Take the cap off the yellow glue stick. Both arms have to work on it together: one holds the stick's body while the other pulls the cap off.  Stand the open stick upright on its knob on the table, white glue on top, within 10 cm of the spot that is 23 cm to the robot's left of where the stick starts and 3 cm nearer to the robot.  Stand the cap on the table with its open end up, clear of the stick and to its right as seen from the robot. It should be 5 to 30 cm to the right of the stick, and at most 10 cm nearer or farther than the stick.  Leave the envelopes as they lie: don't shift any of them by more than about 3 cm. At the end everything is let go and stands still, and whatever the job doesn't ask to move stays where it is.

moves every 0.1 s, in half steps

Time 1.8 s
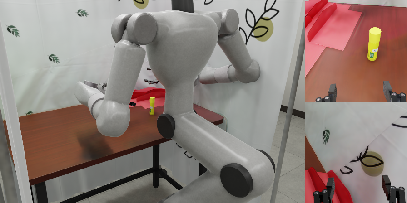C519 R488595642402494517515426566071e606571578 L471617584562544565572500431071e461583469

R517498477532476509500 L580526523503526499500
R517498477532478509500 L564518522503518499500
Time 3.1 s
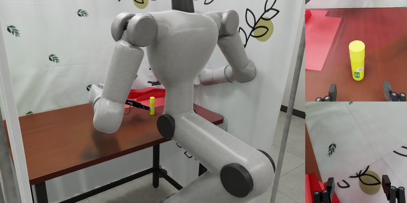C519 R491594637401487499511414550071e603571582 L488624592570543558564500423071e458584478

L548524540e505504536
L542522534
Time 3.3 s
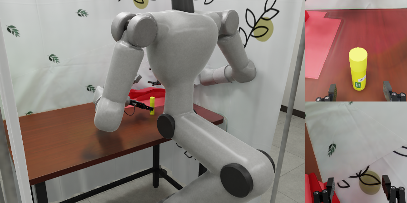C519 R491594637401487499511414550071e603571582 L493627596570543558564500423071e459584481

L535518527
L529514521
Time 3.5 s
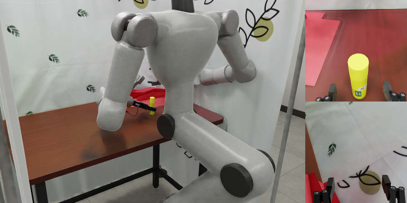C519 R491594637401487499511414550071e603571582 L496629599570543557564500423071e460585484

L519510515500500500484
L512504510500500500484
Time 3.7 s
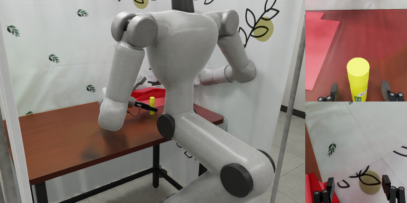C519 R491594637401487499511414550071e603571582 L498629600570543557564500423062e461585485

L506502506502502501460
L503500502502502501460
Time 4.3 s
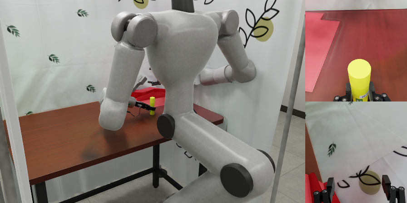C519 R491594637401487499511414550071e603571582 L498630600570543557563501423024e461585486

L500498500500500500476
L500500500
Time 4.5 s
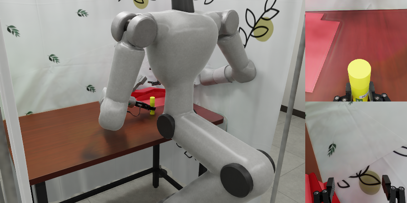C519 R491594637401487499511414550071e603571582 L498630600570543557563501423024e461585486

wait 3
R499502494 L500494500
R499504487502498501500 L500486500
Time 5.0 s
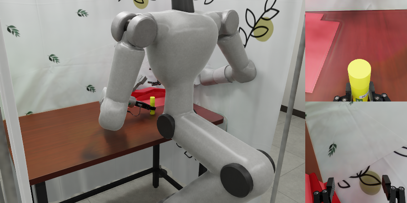C519 R491594636401487499511414549071e603572581 L499629601570543557563500423024e461585486

R496506473508494503500 L498476499495498492490
R495506464511492505500e498502499 L495474497489496484490
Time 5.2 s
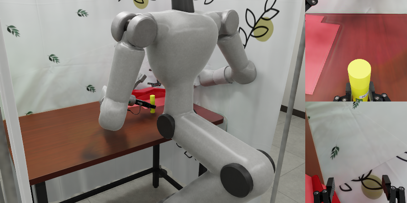C519 R491595633401486496511412546071e603572581 L498626600571542557564496423024e461585485

R492506452515488507500e494504501 L490468496480492471490
R490512444521482504500 L488460497474490462490
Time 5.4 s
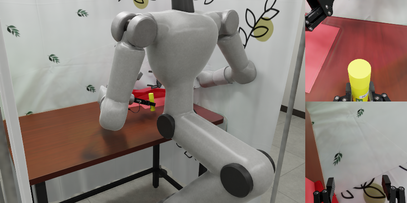C519 R490597627402485489509409540071e602573580 L498623599574537555565481426024e462585486

R485504453523482508500 L485462498472490461490
R485500460524484511500 L482466498474488462490
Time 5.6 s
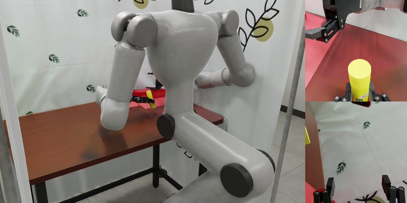C519 R489598622403485481508406532071e599575580 L497619599577532555563464431024e462585486

R484498466524484511500e482496529 L479466499474488462490e486496500
R483498468522482509500e492482547 L482470495472490461490e482494498
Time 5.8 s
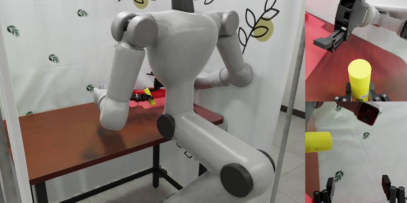C519 R488598617405483473511404525071e597574582 L495615599579526555559448438024e461585486

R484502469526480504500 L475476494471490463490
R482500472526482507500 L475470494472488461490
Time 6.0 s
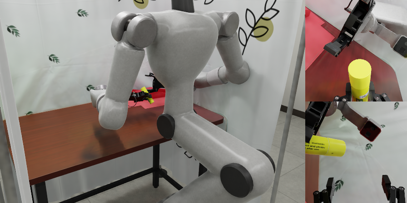C519 R486598614408484465511402516071e596573586 L493613598580520556553434447024e461585486

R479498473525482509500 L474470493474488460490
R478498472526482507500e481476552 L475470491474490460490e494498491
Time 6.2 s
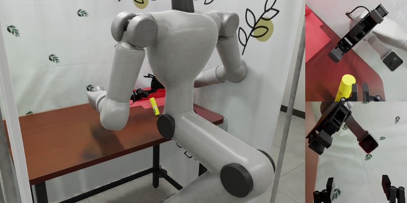C519 R484599610411484458513401508071e594572590 L490609597581513557544422456004e461585486

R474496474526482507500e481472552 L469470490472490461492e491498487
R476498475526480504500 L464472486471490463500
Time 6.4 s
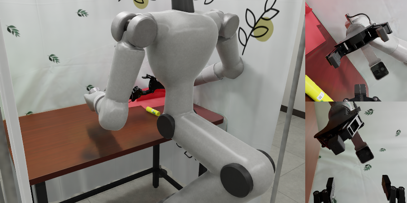C519 R482599607414487450515401500071e592569595 L487606596580508559533412466000e461585485

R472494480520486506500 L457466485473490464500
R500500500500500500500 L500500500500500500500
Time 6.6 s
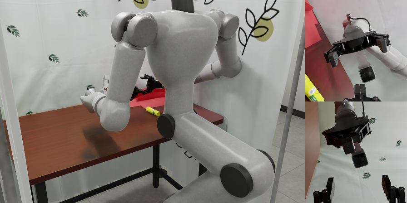C519 R480599605416488447517401495071e590569597 L484604595579505561526407473000e461585484

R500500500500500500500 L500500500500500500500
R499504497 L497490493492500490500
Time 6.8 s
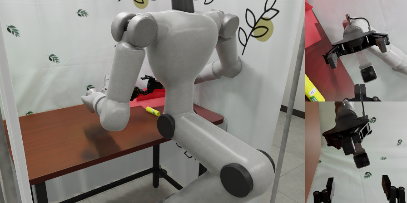C519 R481599605416489446516401495071e591569596 L485603595580505560525407474000e461585484

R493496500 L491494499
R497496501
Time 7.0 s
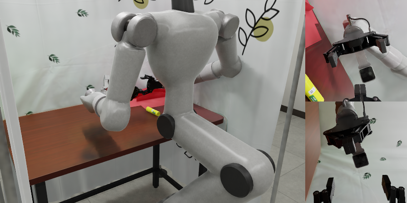C519 R481599605416489446516401494071e590569597 L484603594580504560525406475000e462585484

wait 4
R507506497505502496500 L486496491499500497540
R514514492511504490500 L475494484498500496540
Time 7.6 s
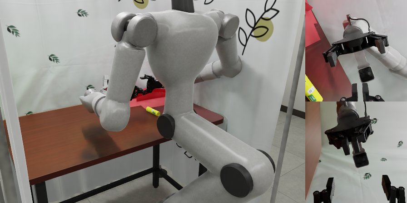C519 R481600605416492447514401492071e592568596 L483603593580504560523406475017e461585483

R530530486524510477500 L448492467495496492540
R538540481533514466500 L427486454491494487540e450480456
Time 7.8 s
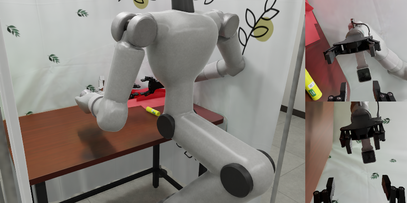C519 R483603604413506451504402481071e599566594 L477601590579501562519405477046e458583480

R542538479537514460500e595444484 L427490451490496489530e443474455
R539536480540514459500e584436491 L438496456490498494518
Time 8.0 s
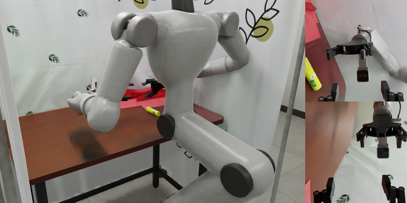C519 R486607603413525459488406467071e608561592 L470600585578500563516403481066e453581476

R537534483541514457500 L459494472494498494506
R530530483540514459500 L471496482
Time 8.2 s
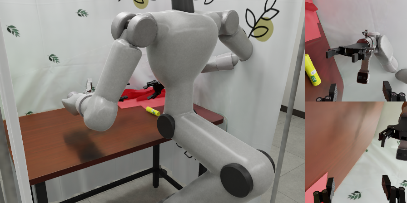C519 R489611602416545470472416454071e614556591 L466599582578500563515403482069e450580474

R524526484540514459500 L489500491e471482486
R520524487539514461500 L495500497e468482487
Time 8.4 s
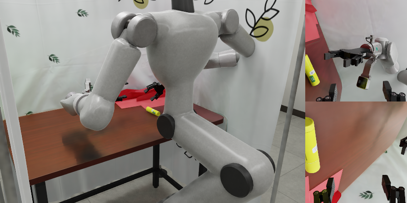C519 R492614602423561483456429444071e617553590 L465598582577499564514403482070e448578473

R517520487539514461500 L499506497
R512520489539514461500
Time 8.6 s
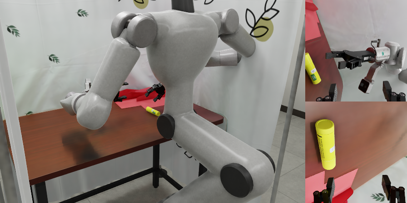C519 R495617602434575498442447438071e616555590 L465599582577500563514403482070e447578472

R502516489540514464500
R496512495540514466500 Le475484494
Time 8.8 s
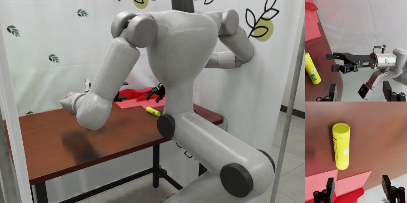C519 R497620603446583514432467435071e611561588 L465598582577499563514403482070e446577472

R490512494538514467500 Le469480492
R486514496535514468500 L500506496
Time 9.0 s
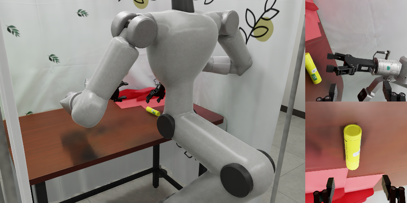C519 R497622603459587529425487436071e604568586 L465599582578500563515403482070e444576471

R480512494523508479500e424552492
R482508495515504488500e455542467
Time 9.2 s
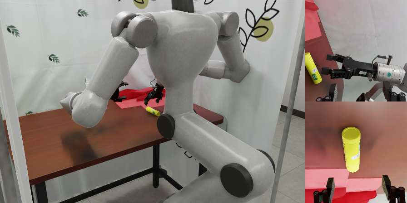C519 R495623604466586538423497436071e597574583 L465599582578500563515403482070e443575471

R492504505509502494500 Le479484496
R498510485e495506492 Le479486496
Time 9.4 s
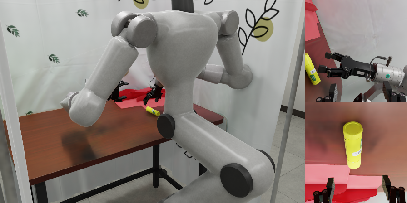C519 R495623603467586539423499437071e595578577 L465599582577500563514403482070e442575471

R501506491e506484532
Re508478548
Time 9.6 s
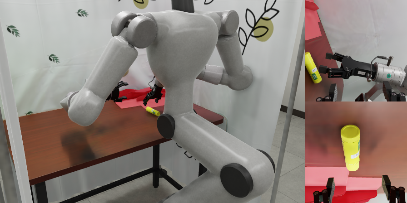C519 R495624603467586539422499437071e594579575 L465599581578500563515403482070e441574471

Re507478549
Re508478548
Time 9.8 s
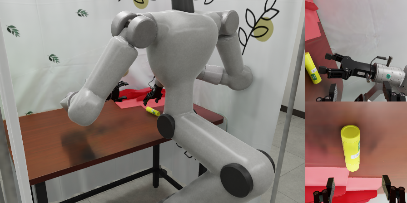C519 R495624603467586539422499437071e594579575 L465599582578500563514403482070e441574471

Re507478549
Re507478549
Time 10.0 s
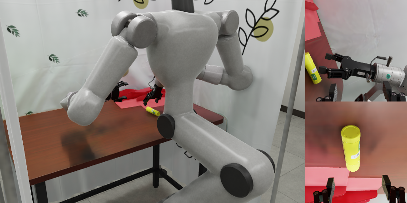C519 R495624603468586539422499437071e594579575 L465599582578500563514403482070e441574471

Re507478549
Re507478549
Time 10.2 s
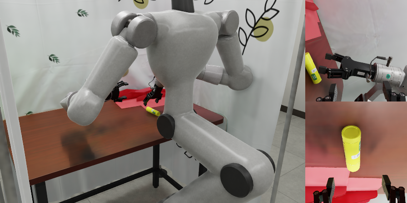C519 R495624603468586539422499437071e594579575 L465599582577500563514403482070e441574471

R500510504501500498489e496510473
R498520511500500500489e495510471
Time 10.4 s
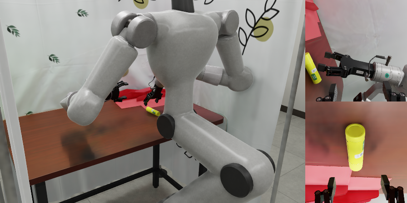C519 R495625604468586540422500437065e594580573 L465599582577500563514403482070e441574471

R494532506497500501492
R494538513
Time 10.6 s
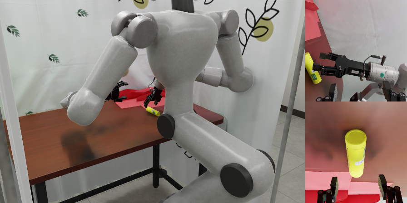C519 R494628605468586539422500437061e594580572 L465599582577500563514403482070e441574471

R490534512
R490528515
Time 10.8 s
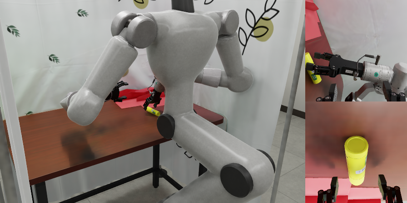C519 R494632607468586539422500437061e593580572 L465599582577500563514403482070e441574471

R490522512e490506489
R492516509e491508485
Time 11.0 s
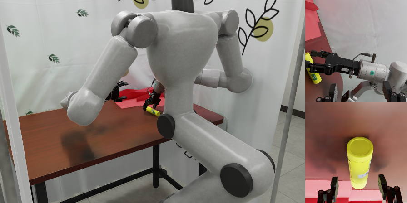C519 R493634608468586540422501437061e592581572 L465599582577500563514403482070e441574471

R493512500497500501488
R497508501499500502488
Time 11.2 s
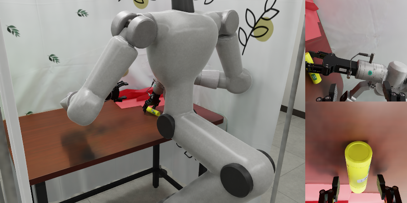C519 R492635608468586539422500437054e592581571 L465599582577500563514403482070e441574471

R496502502499500502460
R499500502500500500460e496504491
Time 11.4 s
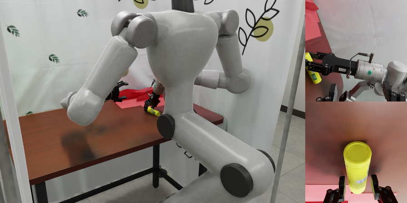C519 R492635609468586539422500437032e592581571 L465599582577500563514403482070e441574471

R500500500500500500462e496504491
R496502495499500502476
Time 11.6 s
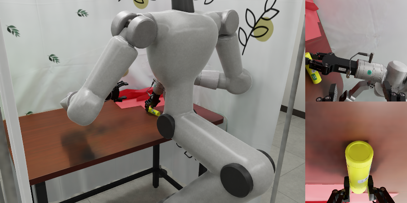C519 R492635609468586539422500437025e592581570 L465599582577500563514403482070e441574471

R497500498499500502476
R498500499500500500476
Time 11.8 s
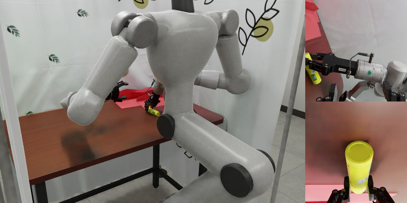C519 R492635608468586539422500437025e592581570 L465599582577500563514403482070e441574471

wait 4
R500492500
R500486500
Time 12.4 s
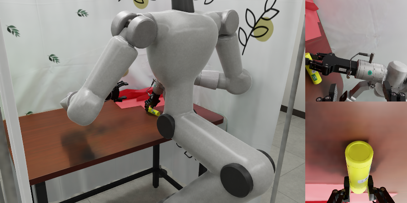C519 R492635608468586539422500437025e591581570 L465599582577500563514403482070e441574471

R496474500495498504490
R494468498492496509490
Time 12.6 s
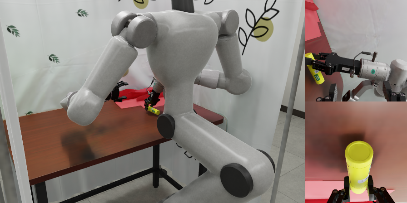C519 R491632608466587536423497436025e592581570 L465599582577500563514403482070e441574471

R490452501483492520490e524490503
R484442495470486528490e538478519
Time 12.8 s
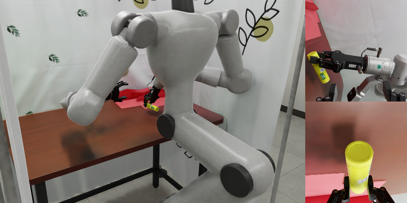C519 R489627606457586526427484434025e594580571 L465599582577500563514403482070e441574471

R482438498466486535490
R482442503466484535490
